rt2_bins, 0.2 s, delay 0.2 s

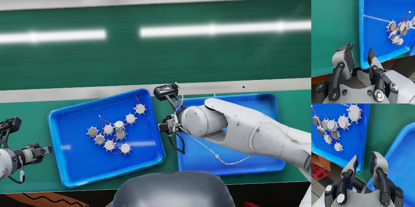R 343 -22 66, 6 45 -89, 28 -86 -42, 27. L 281 352 73, 23 -41 -88, 19 -87 45, 28. Camera 191 12 1294, 18 -1 -98, -5 -100 0

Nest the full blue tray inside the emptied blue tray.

0 130 131 127 128 131 126 195 128 126 127 128 128 128 197
